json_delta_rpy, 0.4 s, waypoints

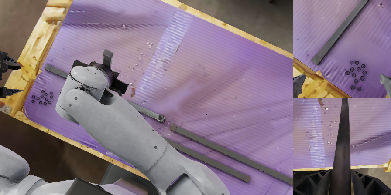R 306 197 353, 46 13 -88, -2 99 13, 20. L 190 480 179, 29 -39 -87, -80 -60 0, 83. Camera 130 -3 1247, 17 8 -98, 43 -90 0

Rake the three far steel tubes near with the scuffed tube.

{"right": {"position": {"x": 0.2, "y": -0.4, "z": 0.9}, "rotation": {"roll": 1.1, "pitch": -0.2, "yaw": -0.5}, "grip": 0.00}, "left": {"position": {"x": 0.1, "y": 0.0, "z": 0.0}, "rotation": {"roll": -0.1, "pitch": 0.0, "yaw": -0.1}}}
